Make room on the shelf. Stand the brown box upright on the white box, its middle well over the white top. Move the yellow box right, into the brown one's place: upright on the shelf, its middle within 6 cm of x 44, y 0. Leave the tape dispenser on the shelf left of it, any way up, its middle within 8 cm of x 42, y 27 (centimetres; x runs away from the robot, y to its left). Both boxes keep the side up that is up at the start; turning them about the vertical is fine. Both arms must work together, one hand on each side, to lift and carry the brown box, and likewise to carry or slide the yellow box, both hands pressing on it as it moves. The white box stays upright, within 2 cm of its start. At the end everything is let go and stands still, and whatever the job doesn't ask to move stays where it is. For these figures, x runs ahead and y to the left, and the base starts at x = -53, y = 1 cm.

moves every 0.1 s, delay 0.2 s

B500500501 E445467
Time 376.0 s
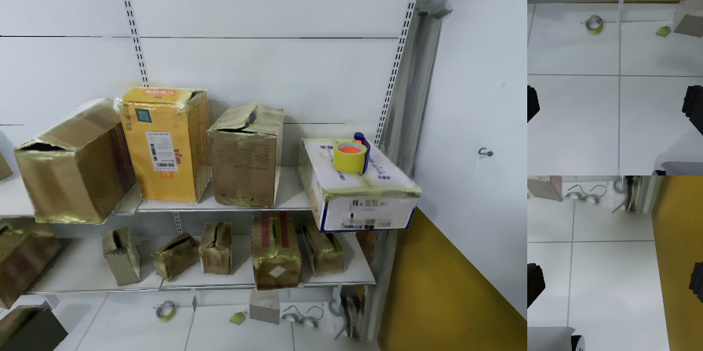C531 R605731326500582558600500499082e609657198 L387725334498579561600502501082e385656202 E499530

E445467
L501502499 E479487
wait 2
R498485507502500500489
R496471514504500501489
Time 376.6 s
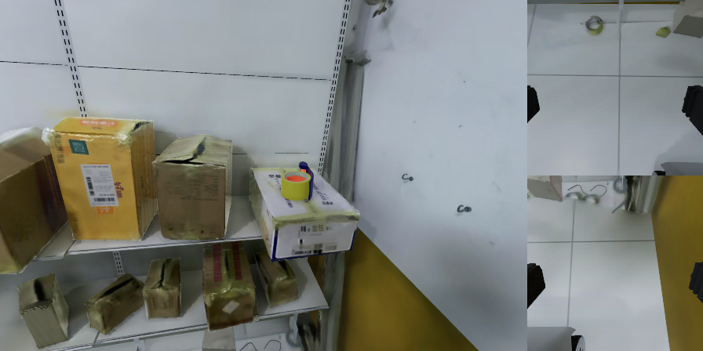C524 R588729343489582557598501518082e615656218 L372724310487579559598502520082e395655180 E489524

R494456520506500501493
R493445526507500501500
R492442529508500502500
R492441529509500502500
R492439530509500501500
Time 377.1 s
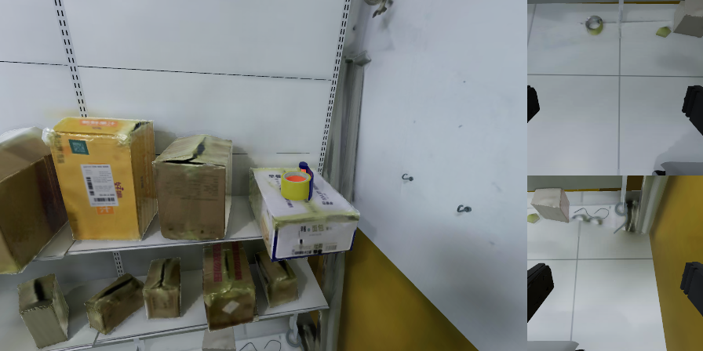C524 R584709353488576564598501518072e614656221 L372724310487579559598502520082e395655180 E489524

R492439530508500501500
R492440529508500502500
R492438530509500502500
R492440528508500501500
R492439528508500501500
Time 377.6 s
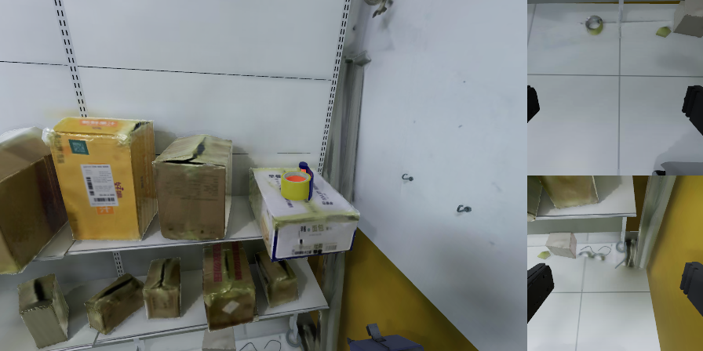C524 R580677369486565575598500518072e612657234 L372724310487579559598502520082e395655180 E489524

R490436527508500501500
R488436524507500501500
R484436517505500501500
R480435511
R476437504
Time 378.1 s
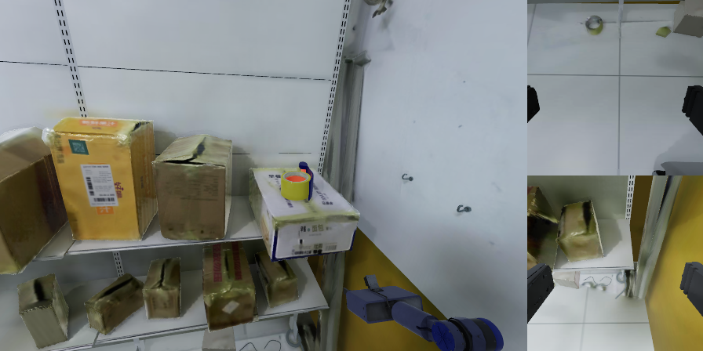C524 R575644382485554583598500518072e606655254 L372724310487579559598502520082e395655180 E489524

R474435500499501500500
R473437497
R472435496498500500500
R472437496
R473436496499500500500
